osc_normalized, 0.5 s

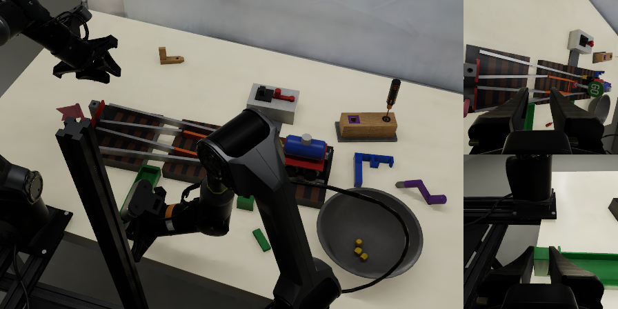R 48 104 61, -18 86 -47, 98 17 -7, 18. L 292 247 207, 40 -43 -81, 28 -78 56, 28. Camera -360 -317 960, 57 25 -78, 40 -92 0

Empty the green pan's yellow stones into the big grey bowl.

[0.013, 0.000, 0.000, 0.000, 0.000, 0.000, 1.00, 0.000, 0.000, 0.000, 0.000, 0.000, 0.000, 0.43]
